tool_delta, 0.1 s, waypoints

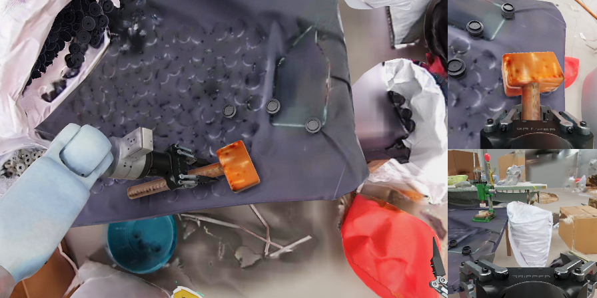R 193 733 -31, -13 23 96, 99 3 13, 103. L -263 848 85, 53 84 -6, 19 -19 -96, 28. Camera 859, -27 95 15, 96 27 0

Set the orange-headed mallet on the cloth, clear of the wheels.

L500503506500501501472
